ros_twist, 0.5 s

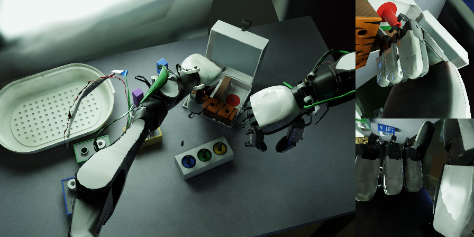R 310 -177 126, -66 27 -70, -38 -92 0, 18, tips 42 95 67, 45 51 72, 24 75 5, 38 73 -10, 51 70 -25. L 529 -107 32, -38 -33 -87, 66 -75 -1, 37, tips 34 -100 76, 37 -37 79, 22 -73 12, 37 -72 -1, 51 -71 -14. Camera -18 164 1008, 46 -17 -87, -35 -94 0

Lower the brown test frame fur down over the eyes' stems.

right_twist: {linear: {x: 0.005, y: 0.031, z: 0.032}, angular: {x: 0.14, y: -0.40, z: 0.09}}
right_gripper: {position: 0.028}
right_thumb: {thumb_x: 0.000, thumb_y: 0.002, thumb_z: 0.001}
right_index: {index_x: 0.000, index_y: -0.002, index_z: 0.001}
right_middle: {middle_x: 0.000, middle_y: 0.000, middle_z: 0.000}
right_ring: {ring_x: 0.000, ring_y: 0.000, ring_z: 0.000}
right_little: {little_x: 0.000, little_y: 0.000, little_z: 0.000}
left_twist: {linear: {x: -0.026, y: 0.010, z: 0.096}, angular: {x: -0.08, y: 0.21, z: 0.03}}
left_gripper: {position: 0.019}
left_thumb: {thumb_x: 0.000, thumb_y: 0.000, thumb_z: 0.000}
left_index: {index_x: 0.000, index_y: 0.000, index_z: 0.000}
left_middle: {middle_x: 0.000, middle_y: 0.000, middle_z: 0.000}
left_ring: {ring_x: 0.000, ring_y: 0.000, ring_z: 0.000}
left_little: {little_x: 0.000, little_y: 0.000, little_z: 0.000}
